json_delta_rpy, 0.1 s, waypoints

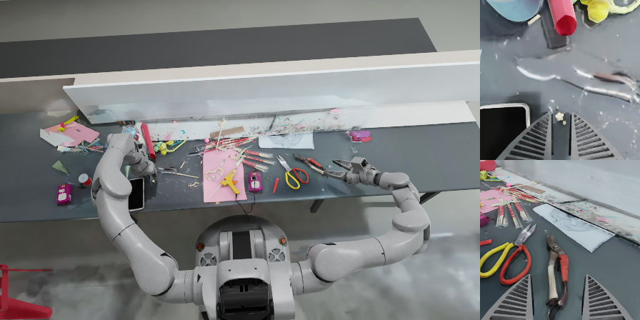R 527 -465 86, 58 55 -60, 69 -72 1, 69. L 565 424 42, 9 0 -100, 4 -100 0, 22. Camera -81 0 1358, 47 -2 -88, -7 -100 -2

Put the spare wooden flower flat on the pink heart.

{"right": {"position": {"x": -0.3, "y": 0.1, "z": -0.2}, "rotation": {"roll": 0.0, "pitch": 0.3, "yaw": -0.1}}, "left": {"position": {"x": -0.2, "y": 1.7, "z": -0.7}, "rotation": {"roll": 0.3, "pitch": -0.2, "yaw": -0.2}, "grip": 0.19}}
